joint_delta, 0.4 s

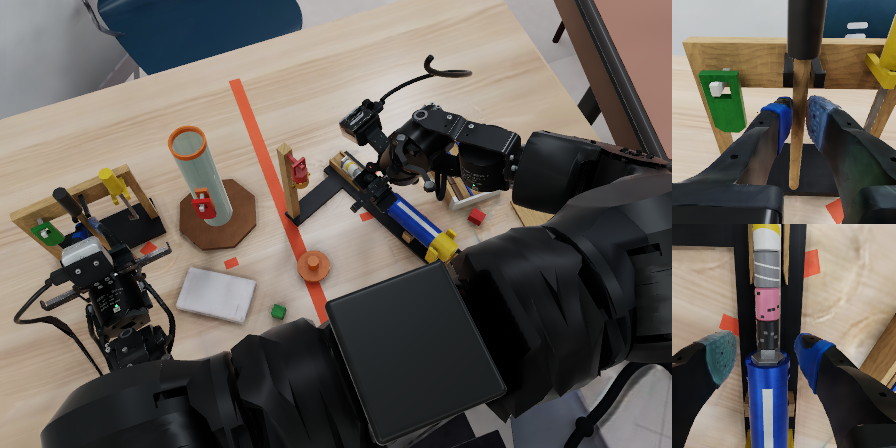R joints 33 37 -61 77 50 -13 -55, 308 -148 51, 26 8 -96, 39 -92 3, 38. L joints -1 -11 -2 53 -13 -2 -36, 368 253 117, 99 12 0, 12 -99 0, 9. Camera -46 67 798, 39 -16 -91, -37 -93 0

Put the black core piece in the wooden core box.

R494485494468495505521499 L464499505453505495487491
